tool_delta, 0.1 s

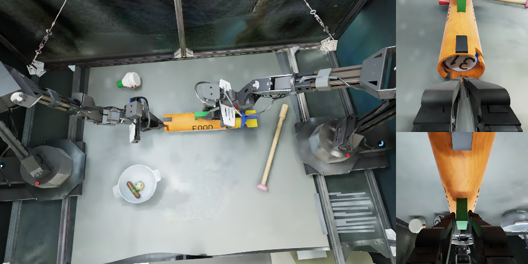R 14 745 311, -68 73 -4, 5 -1 -100, 16. L -145 812 301, 89 46 2, 4 -3 -100, 0. Camera 835, -1 95 32, 100 1 0

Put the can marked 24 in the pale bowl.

R500500500500500500484 L501499492500501502500
